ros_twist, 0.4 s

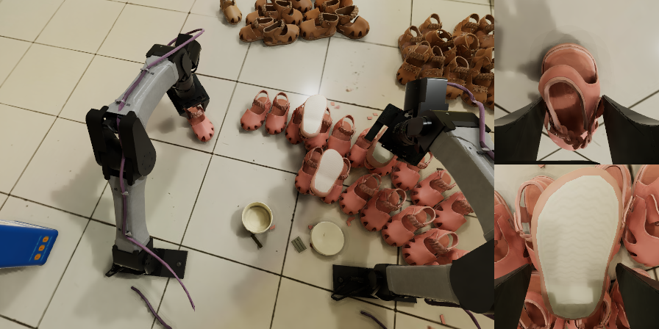R 357 -332 105, 39 -23 -89, -53 -85 -1, 86. L 476 247 50, 19 17 -97, 58 -81 -3, 56. Camera 58 3 722, 34 7 -94, 9 -100 -4

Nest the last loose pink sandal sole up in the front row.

right_twist: {linear: {x: 0.007, y: 0.005, z: 0.134}, angular: {x: 0.02, y: -0.05, z: 0.00}}
right_gripper: {position: 0.087}
left_twist: {linear: {x: -0.011, y: -0.010, z: 0.167}, angular: {x: -0.06, y: -0.59, z: -0.52}}
left_gripper: {position: 0.016}
